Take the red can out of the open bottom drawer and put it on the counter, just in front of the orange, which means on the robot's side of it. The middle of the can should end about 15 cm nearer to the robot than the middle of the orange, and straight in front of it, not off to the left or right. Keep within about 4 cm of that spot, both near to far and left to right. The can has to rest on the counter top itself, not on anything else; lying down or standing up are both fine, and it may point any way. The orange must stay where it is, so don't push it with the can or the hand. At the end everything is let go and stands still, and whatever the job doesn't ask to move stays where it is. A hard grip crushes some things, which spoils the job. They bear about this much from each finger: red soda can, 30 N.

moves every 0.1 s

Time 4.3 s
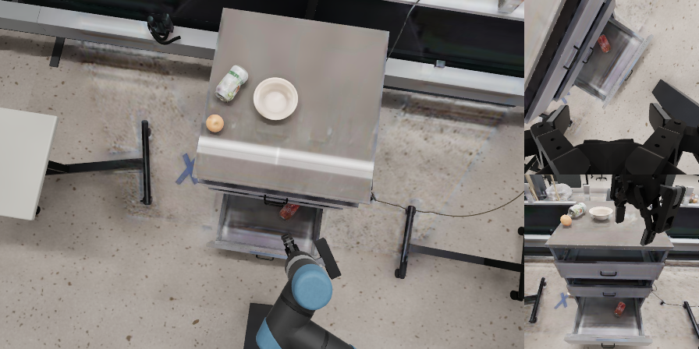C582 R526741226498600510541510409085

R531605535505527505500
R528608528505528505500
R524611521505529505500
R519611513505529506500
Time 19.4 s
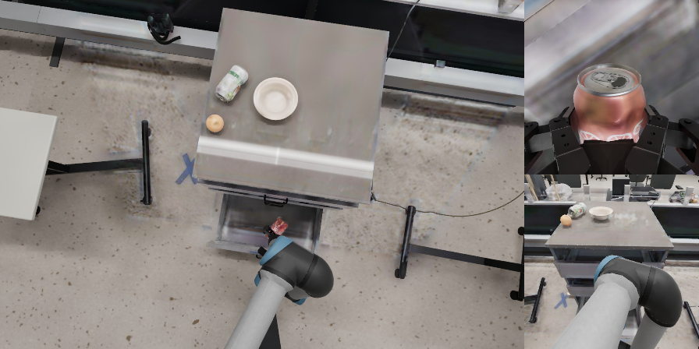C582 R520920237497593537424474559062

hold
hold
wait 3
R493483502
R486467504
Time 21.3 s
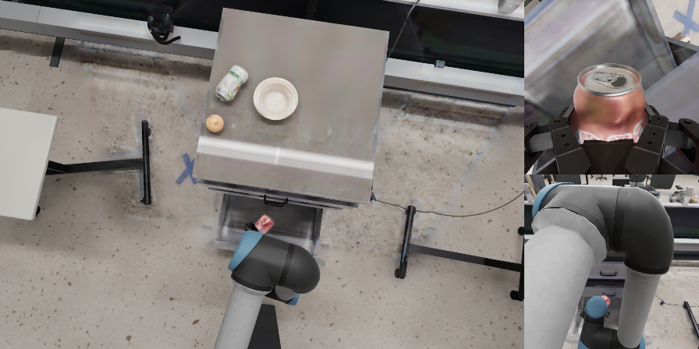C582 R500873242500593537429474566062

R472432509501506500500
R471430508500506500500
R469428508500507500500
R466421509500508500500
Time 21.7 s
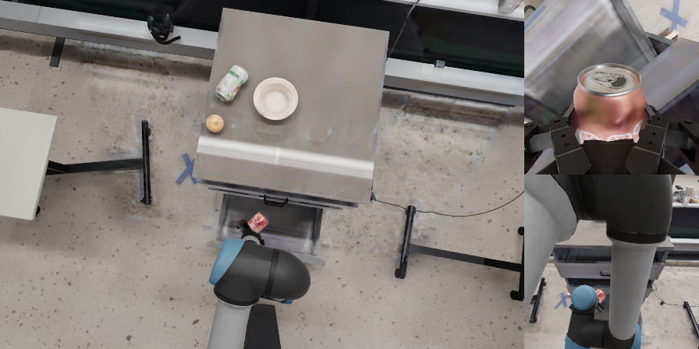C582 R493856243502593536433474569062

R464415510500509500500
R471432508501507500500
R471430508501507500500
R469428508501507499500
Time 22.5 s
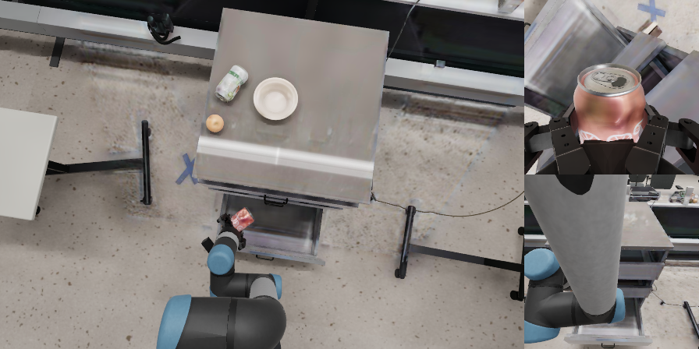C582 R478821247508593536443475578062

R469428507501507500500
R467421512501507500500
R473436510501506500500
R473432514501506500500
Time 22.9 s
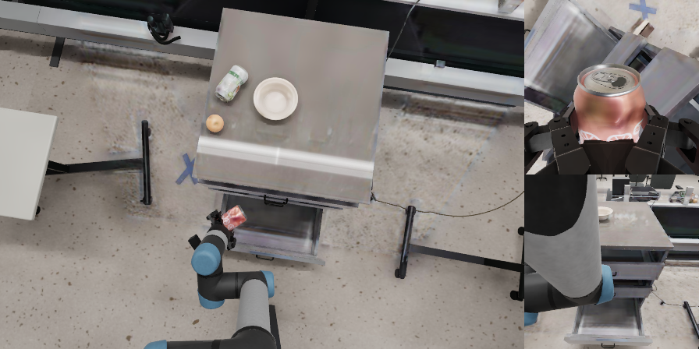C582 R472807249509593535447475581062

R473429522501506500500
R472423530501507500500
R477437526501505500500
R478435534501506500500
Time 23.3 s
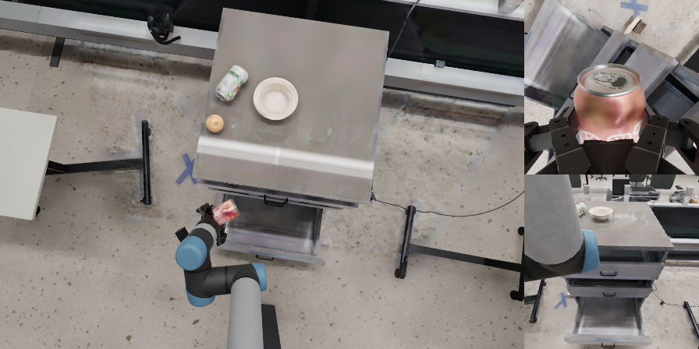C582 R466792254511593535451475583062

R479434540501506500500
R481432552501506500500
R485445544501504500500
R486445550501504500500
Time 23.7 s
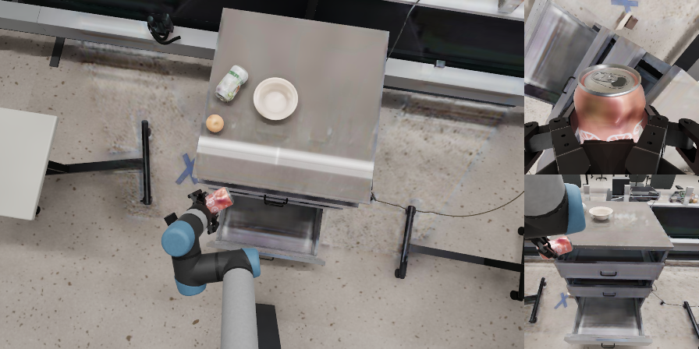C582 R462777265513593534455475586062

R488447555
R489445563
R490448564
R491452562
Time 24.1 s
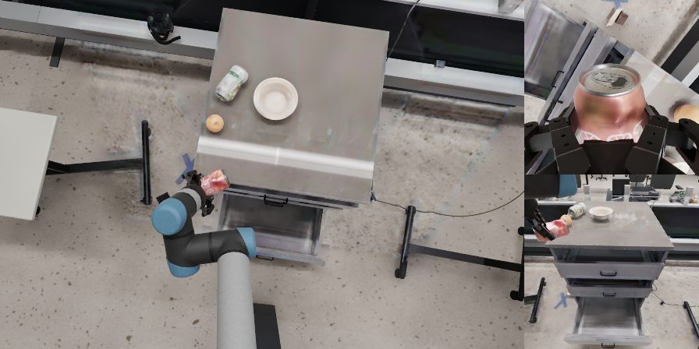C582 R460765279514593534457474587062

R493465546
R495476531
R497486517
R498492509
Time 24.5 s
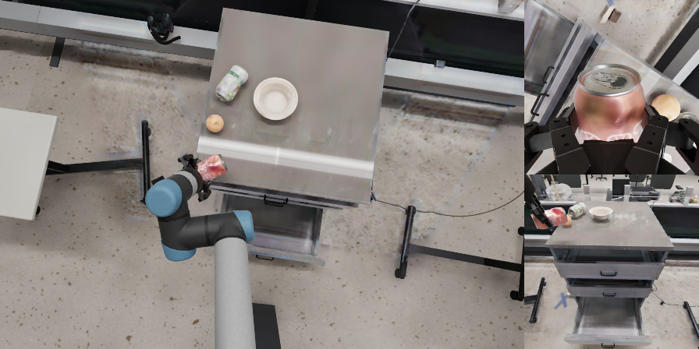C582 R458758288514593534457474587062

R499496504
hold
R500501498
R500502497
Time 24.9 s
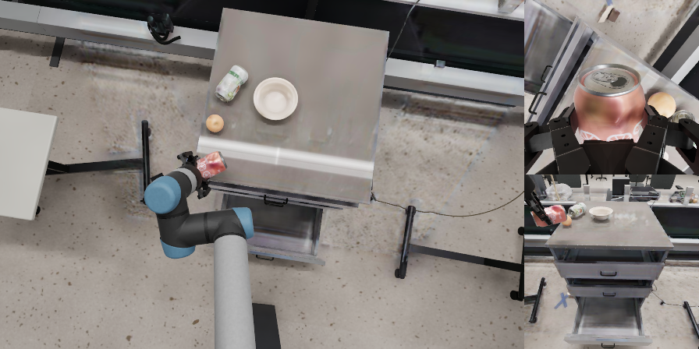C582 R458757289514593535457474587062

R500502497
R500502497
R499502497
R499501498
hold
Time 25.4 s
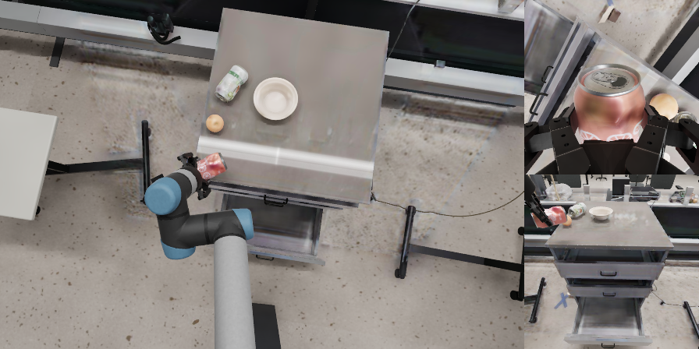C582 R458758288514593534457474587062

hold
R500498500
R500497501
R500498501
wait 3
R500504504
R500509507
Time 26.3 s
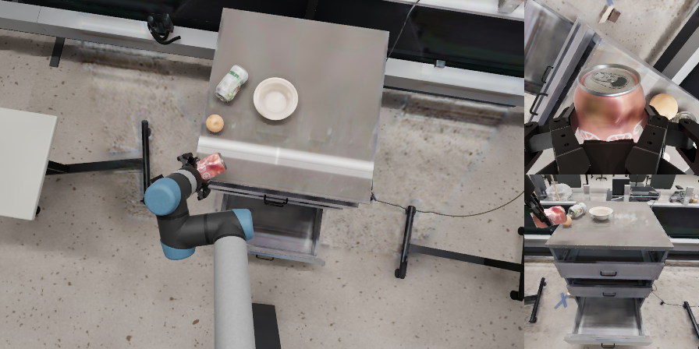C582 R458758288514593534457474587062

R499514510
R499519512
R499523512
R500525511
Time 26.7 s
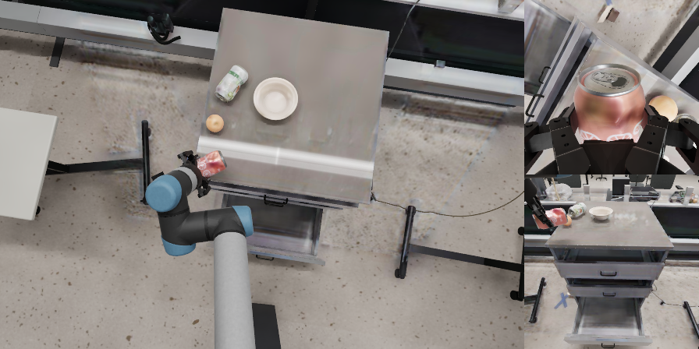C582 R458761291514593535457474586062

R500526509
R500527508
R500522506
R501521505
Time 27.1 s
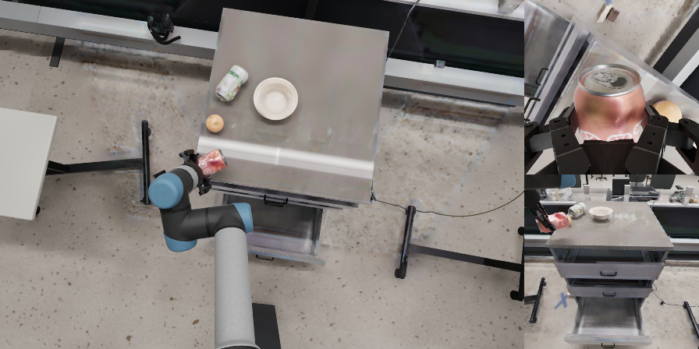C582 R458765292514593535457474586062

R501520503
R501520503
R501520502
R501520501
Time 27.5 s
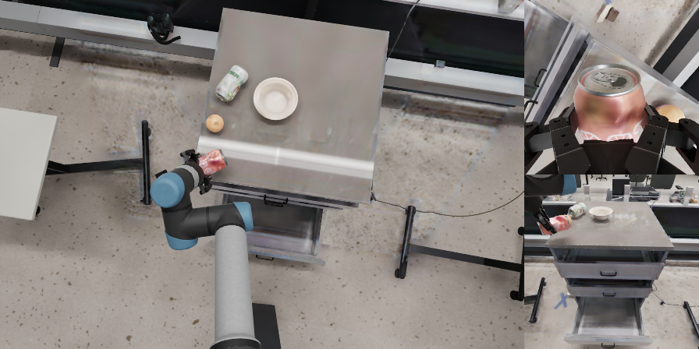C582 R457769293514593535457474586062

R501520500
R501518500
R501518499
R501517499
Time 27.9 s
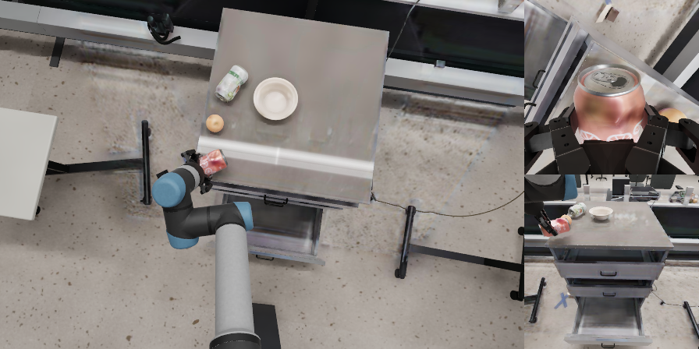C582 R457772294514593535457473586062

R501516498
R502515498
R502515498
R502514498
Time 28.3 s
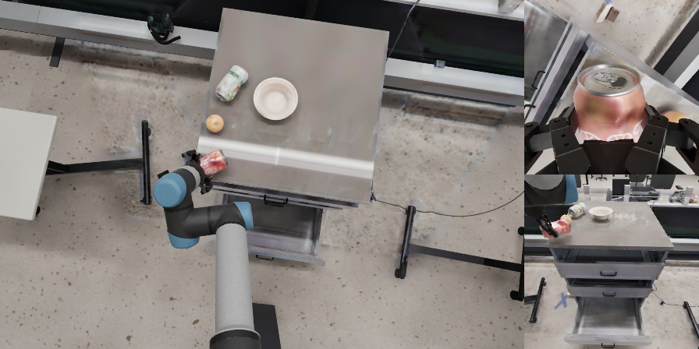C582 R457774294514593535457473586062

R501514498
R501513498
R501512498
R502512498
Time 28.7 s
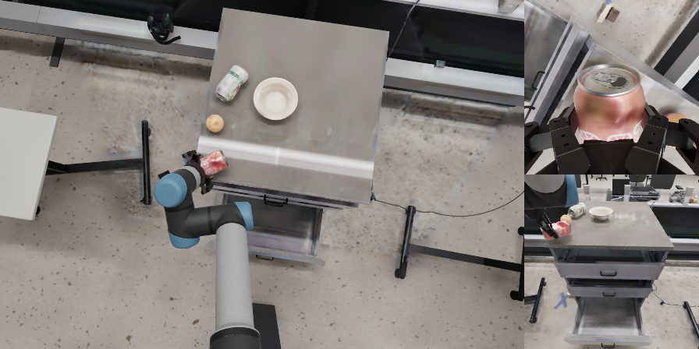C582 R457775294514593535457473586062

R502512498
R502512498
R501511498
R501511498
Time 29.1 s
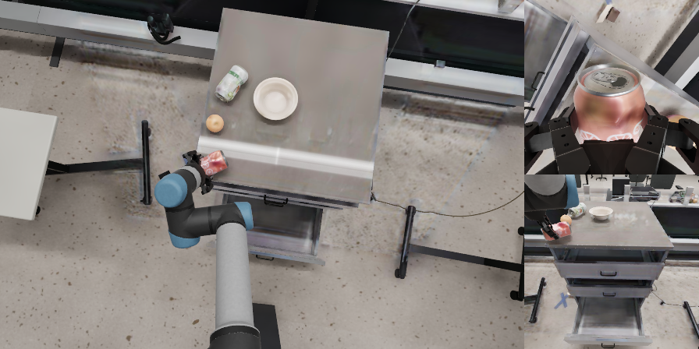C582 R457776294514593535457473586062

R501511498
R502511498
R502511498
R502512498
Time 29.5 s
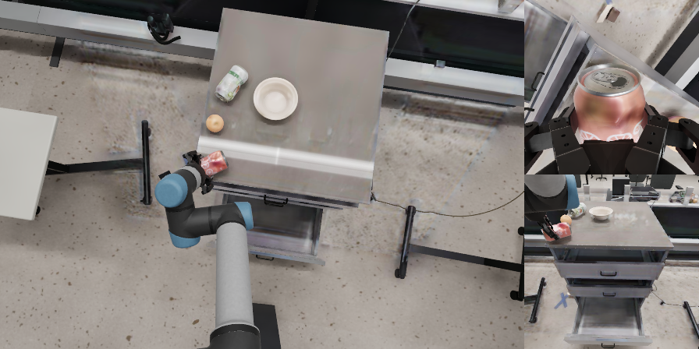C582 R457777294514593535457473586062

R501511498
R501510498
R501509498
R502508498
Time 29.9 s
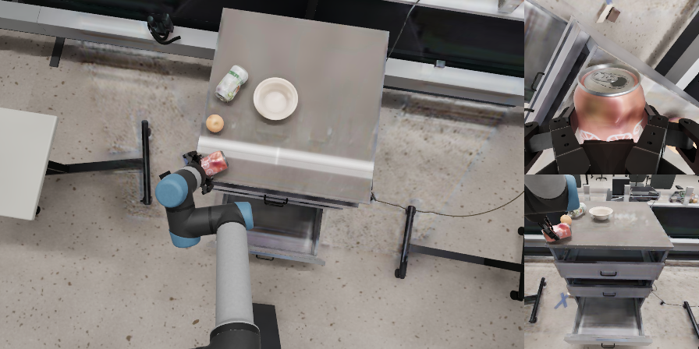C582 R457778294514593535457473586062

R502507498
R502506498
R501505498
R501503499
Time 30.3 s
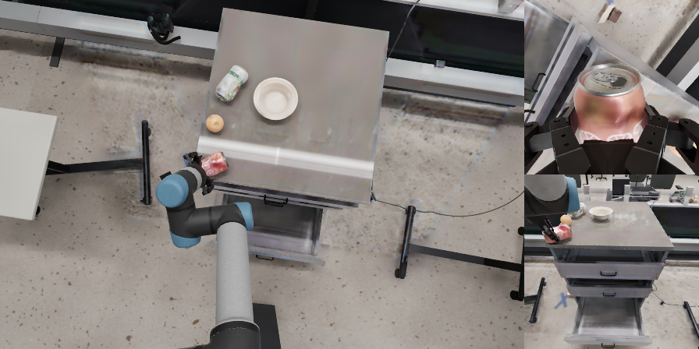C582 R457780293514593535457474586062

hold
hold
hold
R501500499499500500523
R501500499499500500523
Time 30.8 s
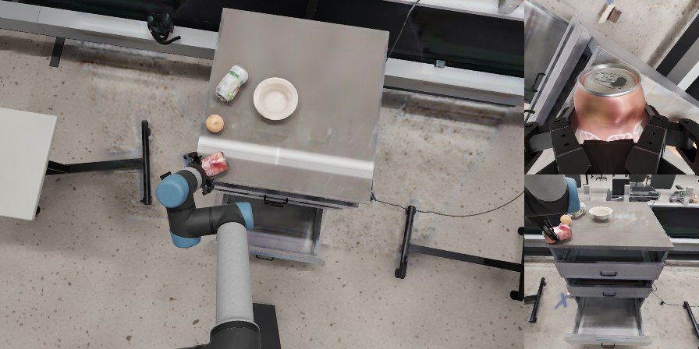C582 R458780293514593535457474586062

R501500499499500500523
R501500499499500500522
R500500500500500500508
hold
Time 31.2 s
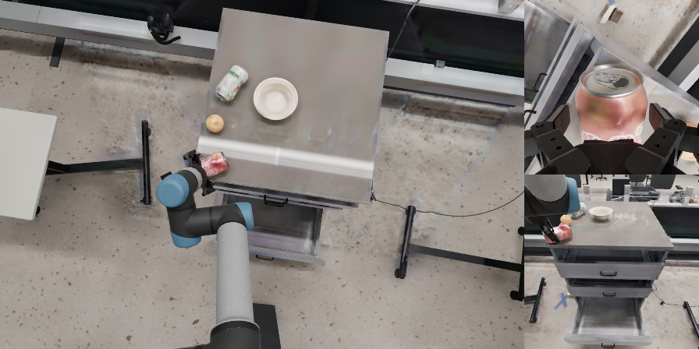C582 R458780293514593534457474587085

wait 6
R498488496
R497477492
R494460485
R492446479
R489434471
